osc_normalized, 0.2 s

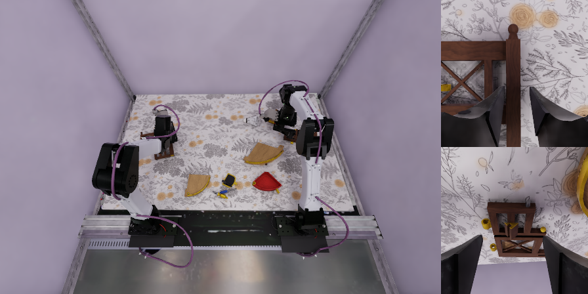R 456 -327 50, -4 -6 -100, 96 -26 -2, 76. L 425 292 47, 74 19 -64, 25 -97 1, 31. Camera -121 10 858, 51 2 -86, 1 -100 -2

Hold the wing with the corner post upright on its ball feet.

[0.002, -0.005, 0.000, 0.000, 0.000, 0.000, -0.82, 0.010, 0.002, -0.029, -0.012, 0.008, 0.000, 0.24]
